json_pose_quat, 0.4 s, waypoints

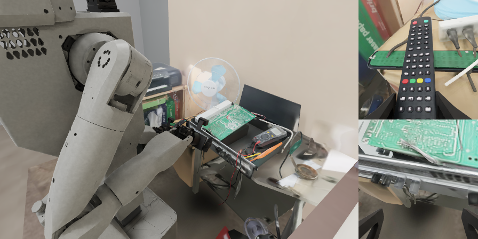R 353 -248 80, 78 0 -63, -2 -100 -2, 89. L 560 153 -146, 89 20 -42, 13 -97 -19, 44. Camera -240 -600 638, 64 55 -54, 65 -76 0
{"right": {"position": [0.353, -0.248, 0.080], "rotation": [0.008, -0.902, 0.013, -0.432], "gripper": 0.089}, "left": {"position": [0.560, 0.153, -0.146], "rotation": [0.116, -0.841, -0.007, -0.528], "gripper": 0.044}}

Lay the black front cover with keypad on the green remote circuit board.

{"right": {"position": [0.352, -0.247, 0.078]}, "left": {"position": [0.563, 0.156, -0.142], "rotation": [0.118, -0.838, -0.009, -0.533], "gripper": 0.000}}
